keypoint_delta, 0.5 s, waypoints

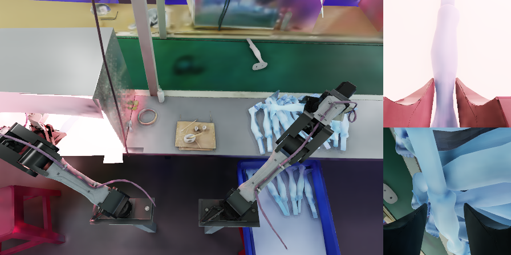R 510 818 549, 12 86 49, -17 50 -85, 49. L -543 865 438, 40 47 79, 91 -9 -41, 27. Camera 885, 2 88 48, 100 -2 0

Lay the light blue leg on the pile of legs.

R431429458491491513504500506 L568437381449527509496520484
